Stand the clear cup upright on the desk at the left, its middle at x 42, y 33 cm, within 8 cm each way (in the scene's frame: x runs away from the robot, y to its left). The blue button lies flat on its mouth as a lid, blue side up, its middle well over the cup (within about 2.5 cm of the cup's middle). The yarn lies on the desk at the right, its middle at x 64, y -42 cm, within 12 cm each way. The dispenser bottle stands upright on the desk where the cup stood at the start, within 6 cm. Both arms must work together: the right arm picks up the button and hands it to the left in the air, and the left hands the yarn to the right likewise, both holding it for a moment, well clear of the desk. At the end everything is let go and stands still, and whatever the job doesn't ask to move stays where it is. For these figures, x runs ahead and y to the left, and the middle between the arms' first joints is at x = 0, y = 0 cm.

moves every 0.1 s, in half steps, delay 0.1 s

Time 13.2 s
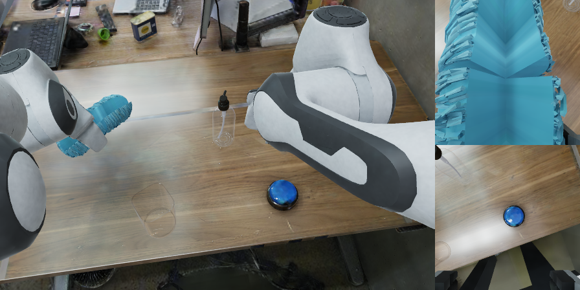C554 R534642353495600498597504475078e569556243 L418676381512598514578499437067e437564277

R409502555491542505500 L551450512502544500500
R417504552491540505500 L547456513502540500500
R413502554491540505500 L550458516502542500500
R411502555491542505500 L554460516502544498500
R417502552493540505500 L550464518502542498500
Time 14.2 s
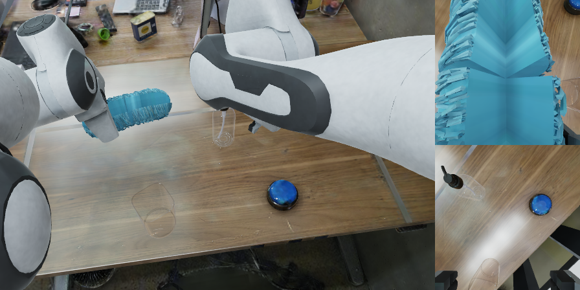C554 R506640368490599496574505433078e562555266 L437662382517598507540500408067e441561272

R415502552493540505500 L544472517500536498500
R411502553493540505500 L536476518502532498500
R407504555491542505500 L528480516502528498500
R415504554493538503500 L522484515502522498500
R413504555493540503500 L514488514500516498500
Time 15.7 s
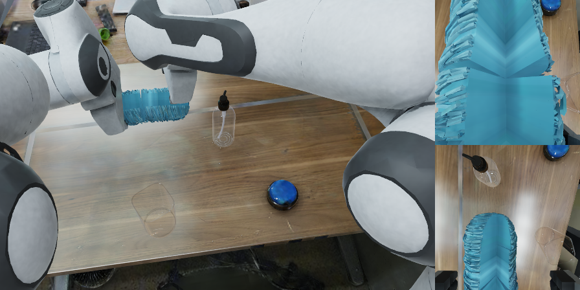C554 R473637387480598497526502404078e552563293 L445658384518598503522499402067e442561272

R478506515497510495500 L504498511
R478506515497510495500 L503500509
R478506515497510495500 L499504506
R484506512497508495500e478514515 L499504506
R488508510497506495500e480512511 L497506506
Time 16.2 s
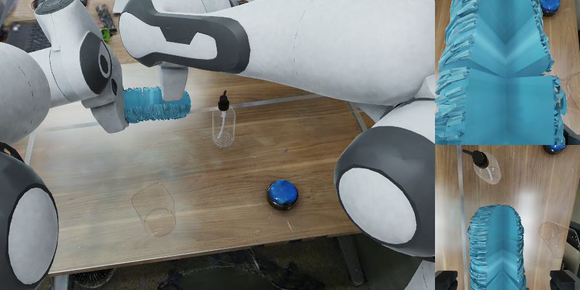C554 R469637389479598498521502402078e551564295 L445657384518598504520501402067e442561272

R493508507497504495500 L497506506
R493506503494504497500 L497506504
R494506501494504497500 L497506504
R495506503494504497500 L497506504
R495506503 L497506504
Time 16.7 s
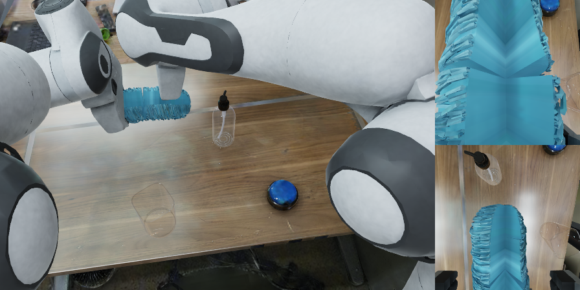C554 R469637389481598498521502402078e550565296 L445657384518598504520501402067e442561272

R493508503 L497506504
R493508503 L499506504
R494508501 L499504504
R494508501 L501502504
R496506501
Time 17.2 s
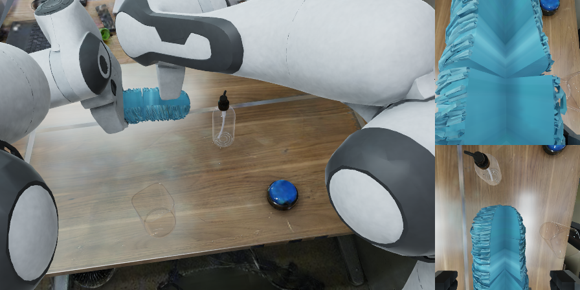C554 R469637389481598498520502402078e549565296 L445658385518598504520500402067e442561272

R496506501
R496506501
R496506501
R496506501
R495506503
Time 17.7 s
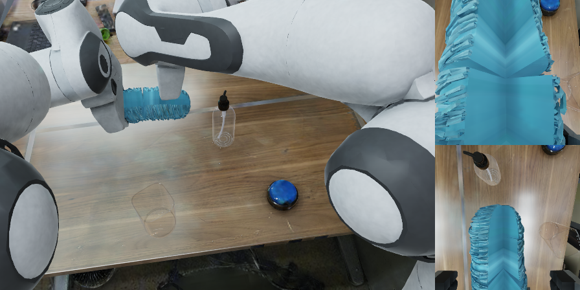C554 R469637389481598497520501402078e549565296 L445657385518598504520500402067e442561273

R495506503
R497504504
hold
hold
hold
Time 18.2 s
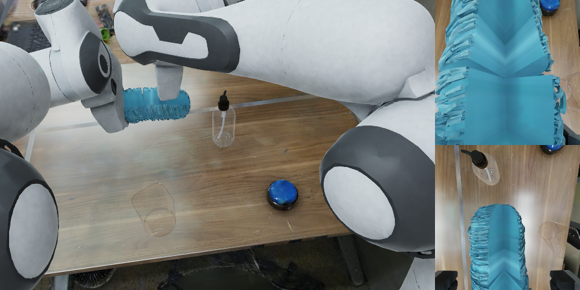C554 R468638390482598496519500402078e548566297 L445657385518598504520500402067e442561273

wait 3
R496514499
R494530501
R490548502
R489562504
R489562504
R491560505
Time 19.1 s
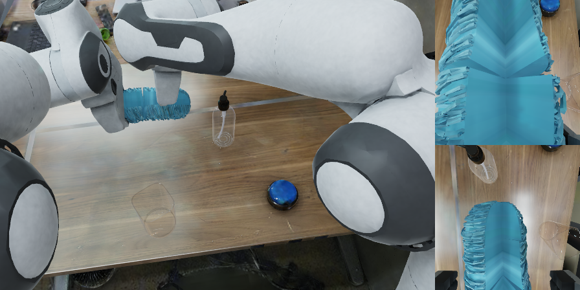C554 R467645390482598494519497402078e547568299 L445657385519598504520500402067e442561273

R494552501506500503500
R494546499506500501500e483502493
R498532498506500501500e484498487
R497528495506498503500
R497524495505498505500
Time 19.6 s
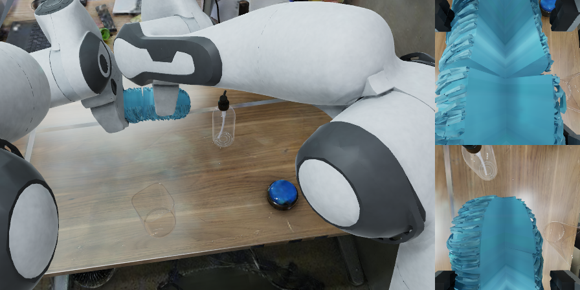C554 R465652390483598494518497402078e544570301 L445657385519598504520500402067e442561273

R500524498505496505500
R504522499505496505500
R502522498505496505500
R502522498505496505500
R500524498503496505500e489498490
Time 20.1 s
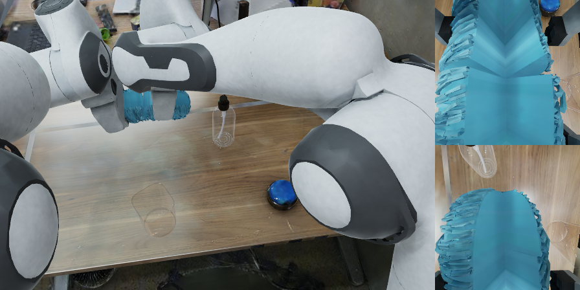C554 R464656390483598495518498402078e542570301 L445657385519598504520500402067e442561273

R500524498503496505500e488498488
R500518498505496505500
R502512498505496505500
R504508499505496505500
R506508499503496505500
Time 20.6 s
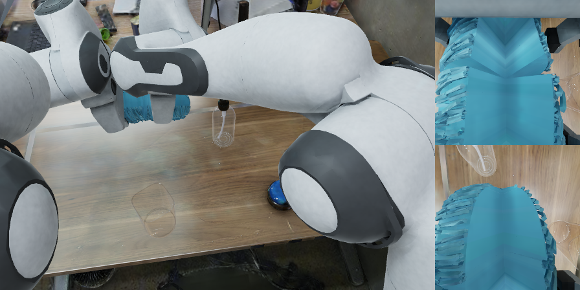C554 R464658390483598495518498402078e541571301 L445658385519598504520500402067e442561273

R506508499503496505500
R506508499503496505500
R506506499503496505500
R506506499503496505500
R506506499504496503500
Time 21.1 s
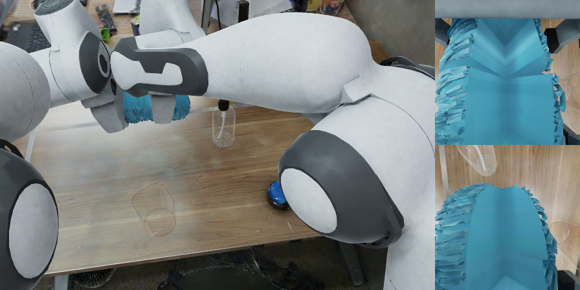C554 R464658390483598495518498402078e540571301 L445658385519598504520500402067e442561273

R506504499504496503500
R504504499504496503500
R504504499504496503500
R504504499
R506504499
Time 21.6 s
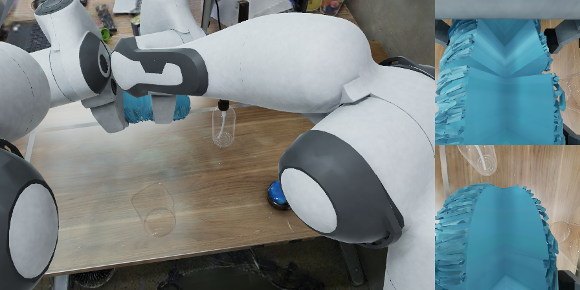C554 R464658390483598495518498402078e540571301 L445658385519598504520500402067e442561273

R506504499
R507504497
R507502497
R505502497
R505502497
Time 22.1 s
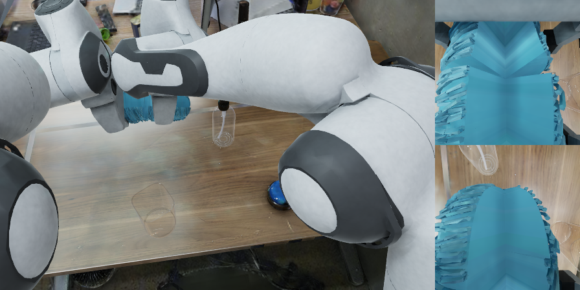C554 R464659390482598495519499402078e540571301 L445658385519598504520500402067e442561273

R505500497
R505500497
R507500497
R507500497
R505500497
R505500497
R505500497
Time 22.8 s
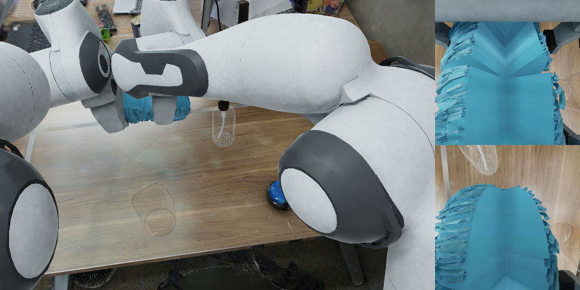C554 R464659390482598495519499402078e540571301 L445658385519598504520500402067e442561273

R507500497
R507500497
R505500497
R505498497
R505498497
R505498497
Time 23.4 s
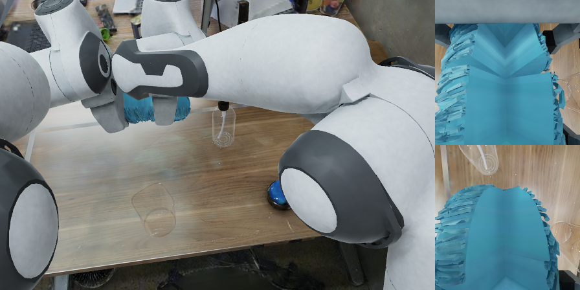C554 R464659390482598495520499402078e540571301 L445658385519598504520500402067e442561273

R505496497
R504496499
R504496499
R504496499
R504496499
R504496499
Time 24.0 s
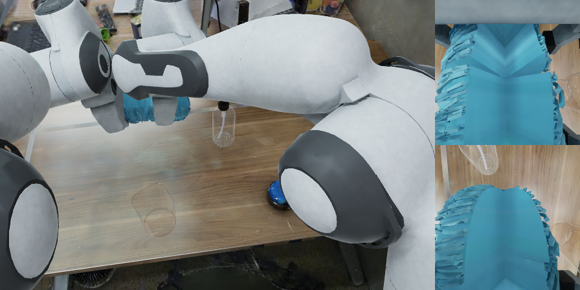C554 R464659390482598495520499402078e540571301 L445658385519598504520500402067e442561273

R505496497
R505496497
R505496497
R505496497
R505496497
